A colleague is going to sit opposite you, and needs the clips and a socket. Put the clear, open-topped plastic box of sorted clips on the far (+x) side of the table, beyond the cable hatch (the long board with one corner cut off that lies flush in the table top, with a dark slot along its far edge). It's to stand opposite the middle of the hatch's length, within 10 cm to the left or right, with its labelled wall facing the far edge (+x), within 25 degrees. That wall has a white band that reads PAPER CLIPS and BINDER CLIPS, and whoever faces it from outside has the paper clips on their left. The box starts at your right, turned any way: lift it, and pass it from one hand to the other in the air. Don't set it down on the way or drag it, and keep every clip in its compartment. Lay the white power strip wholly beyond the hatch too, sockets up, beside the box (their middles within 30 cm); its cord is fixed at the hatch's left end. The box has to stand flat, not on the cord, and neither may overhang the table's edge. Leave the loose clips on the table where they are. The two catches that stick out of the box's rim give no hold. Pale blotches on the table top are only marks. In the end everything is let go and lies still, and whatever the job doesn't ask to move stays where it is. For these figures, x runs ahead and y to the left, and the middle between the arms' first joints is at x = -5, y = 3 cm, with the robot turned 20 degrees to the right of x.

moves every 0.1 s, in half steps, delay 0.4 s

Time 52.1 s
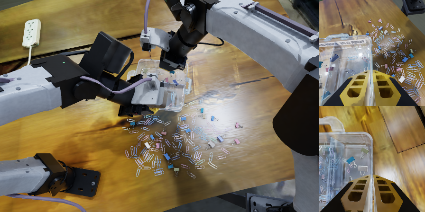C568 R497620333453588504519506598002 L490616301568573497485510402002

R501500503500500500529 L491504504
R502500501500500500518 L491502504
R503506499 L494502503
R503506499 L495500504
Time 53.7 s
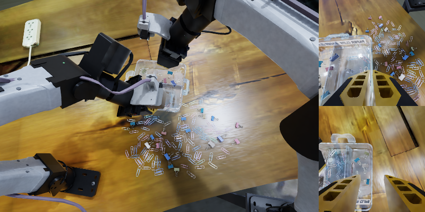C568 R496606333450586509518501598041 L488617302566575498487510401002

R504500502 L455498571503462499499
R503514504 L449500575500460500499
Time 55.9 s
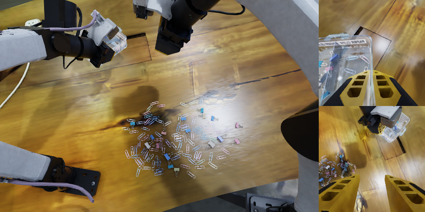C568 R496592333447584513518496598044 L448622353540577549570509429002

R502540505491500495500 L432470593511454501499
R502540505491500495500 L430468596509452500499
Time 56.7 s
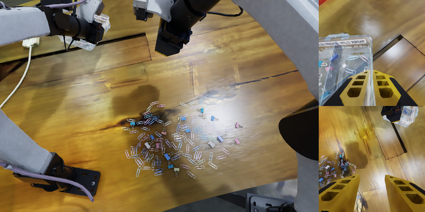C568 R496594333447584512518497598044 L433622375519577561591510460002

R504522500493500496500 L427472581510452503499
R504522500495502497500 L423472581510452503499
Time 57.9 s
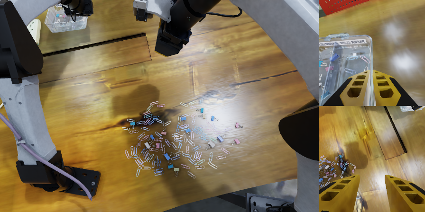C568 R496594333447584512518497598044 L413626405485578560599511510002

R500516500 L479512530509488505499
R501512498 L483496527510490503499
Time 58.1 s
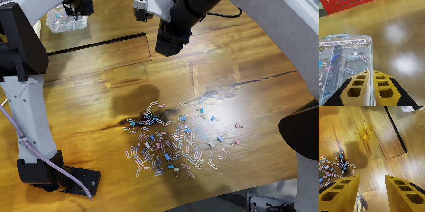C568 R496595333447584512518497598044 L411629408483578560598511513002

R501512498 L486500522508490502499
R501512498 L484500517507490504499
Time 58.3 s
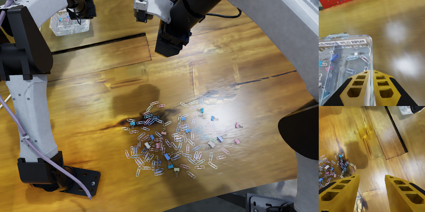C568 R496595333447584512518498598044 L411634409482578560598511515002

R501512498 L483500516507490504499
R501512498 L482500513505490503524
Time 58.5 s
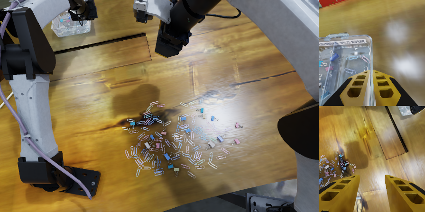C568 R496596333447584511518498598044 L411636410482578560598512515002

R501512498 L483498511505490503524
R503512499 L483496511505490503516
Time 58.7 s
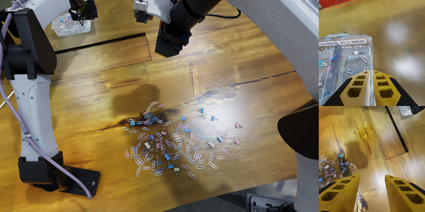C568 R496596333447584511518498598044 L411636411481577561598511515002

R501512498 L483490511505490503500
R501512498 L483488511505490503500
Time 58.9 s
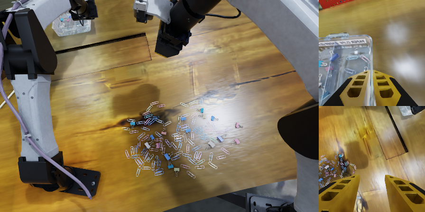C568 R496596333447584511518498598044 L411636412481577561598511516006

R501512498 L483488511505490503500
R501512498 L483478507505490503500
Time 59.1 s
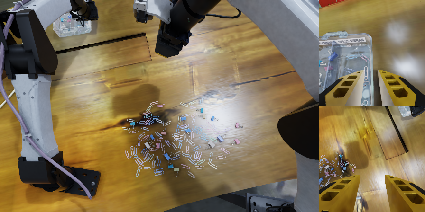C568 R496596333447584511518498598044 L411637411481577561598512516024

R501512498 L483470502505490503500
R501512498 L486444492507490504507
R501510498 L486418483507490504507
R501510498 L487390473507490504511
R501510498 L488366475512492502508
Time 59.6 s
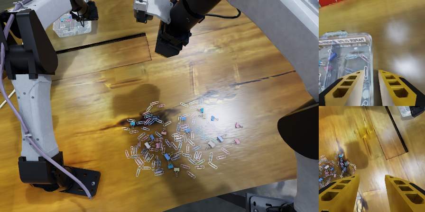C568 R496596333448584511518498598044 L411637411481577561598512516025

R501510498 L490362481515492501500
R501510498 L491392486512492502500
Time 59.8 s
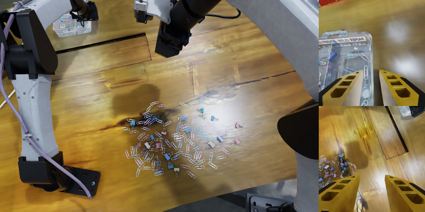C568 R496596333448584511518498598044 L411638411481578560598512516028

R501510498 L491418486510492503505
R501510498 L492436485506492501505
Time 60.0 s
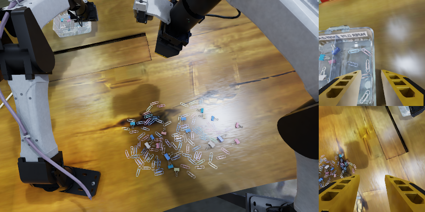C568 R496596333448584511518498598044 L410634407481579558598513516037

R499510497 L492436482505492503500
R499508497 L492426485508492502500
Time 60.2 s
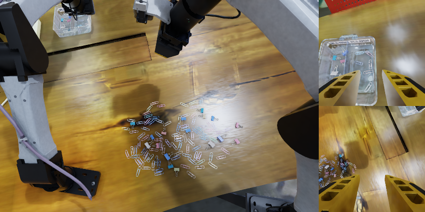C568 R496596333448584511518498598044 L410625406481578560598512516038

R500508500 L492424489511492501500
R500506500 L493428492512492502500
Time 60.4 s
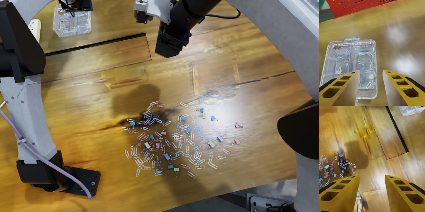C568 R496596333448584511518498598044 L410622406481578560598512516042

R500504500 L494434490510492503500
L493438487508492502500
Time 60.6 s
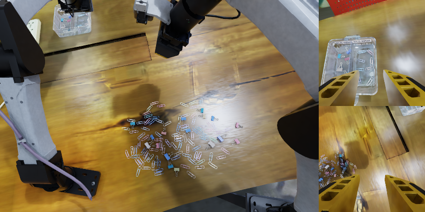C568 R496596333448585511518498598044 L410622404481578559598512516043

L492438489508492502500
L490436493510490503500
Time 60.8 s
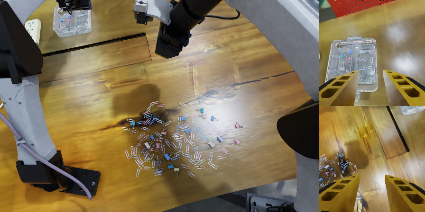C568 R496597333448585511518499598044 L411619404481578560598512516043

L489438494511490501500
L490440497512490502500
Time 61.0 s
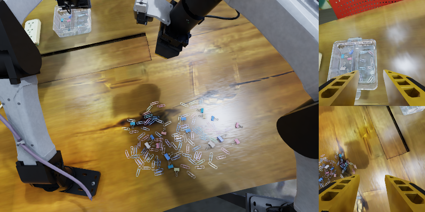C568 R496597333448585510518499598044 L411618403481578560598512516043

L491440500512492502500
L489442499512492502500
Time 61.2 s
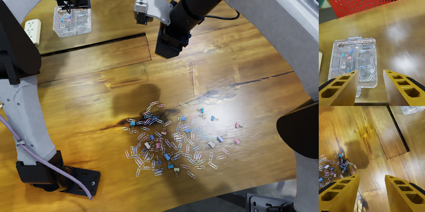C568 R496597333448585510518499598044 L411617402481579559598512515043

R499496502 L489444499512492502500
R499496502 L490444497512492502500
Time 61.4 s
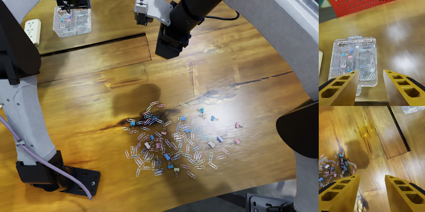C568 R496598333448585510518500598044 L411617402481579558598512516043

R499496502 L492446498511492501500
R499494502 L491446500512492502500
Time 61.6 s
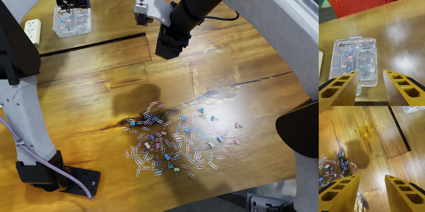C568 R496598333448585510518500598044 L411617402481579559598512516043

R499494502 L490446502512492502500
R499494502 L491448500512492502500
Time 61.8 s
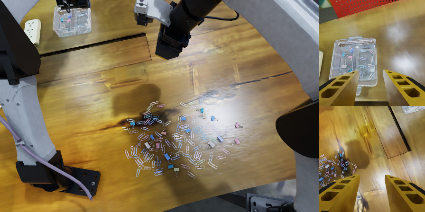C568 R496598333448585510518500598044 L411616402481579559598512516043

R499494502 L491448500512492502500
R499494502 L491448500511492501500
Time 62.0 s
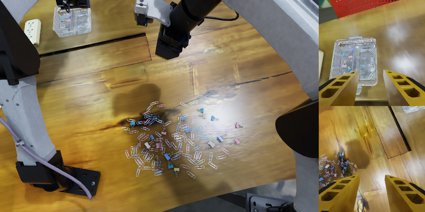C568 R496598333448585509518500598044 L411616402481579559598512516043

R499494502 L490446502511492501500
R499494502 L490446502512492502500
R500500500500500500500 L500500500500500500500
hold
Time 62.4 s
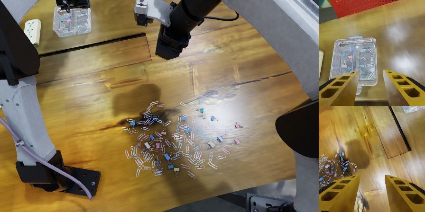C568 R496598333449585509518500598044 L411616402481579559598512516043

hold
hold
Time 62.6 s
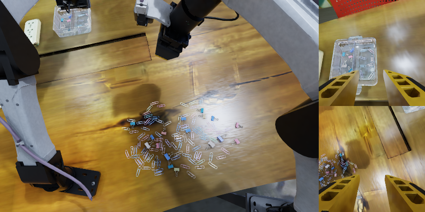C568 R496598333449585509518500598044 L411616402481579559598512516043

L497496501
hold
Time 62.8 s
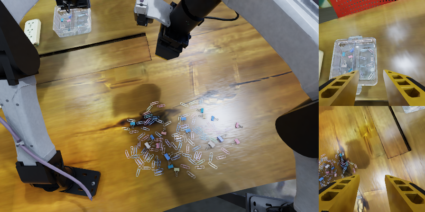C568 R496598333449585509518500598044 L411616402481579559598512516043

hold
hold
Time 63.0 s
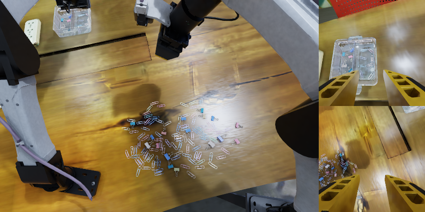C568 R496598333449585509518500598044 L411616402481579559598512516043

hold
hold
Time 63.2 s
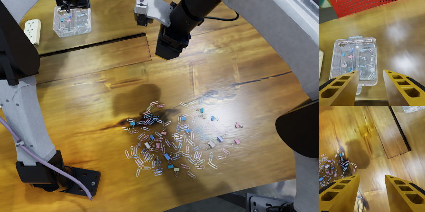C568 R496598333449585509518500598044 L411616402481579559598512516043

hold
hold
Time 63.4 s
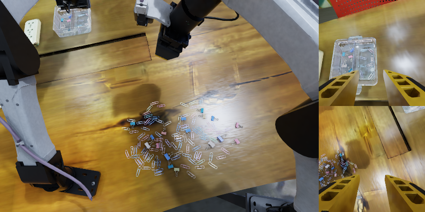C568 R496598333449585509518500598044 L411616402481579559598512516043

hold
hold
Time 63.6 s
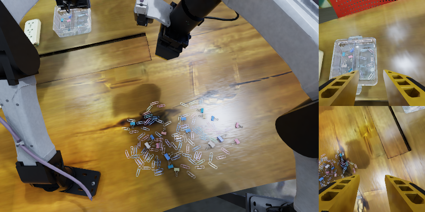C568 R496598333449585509518500598044 L411616402481579559598512516043

done
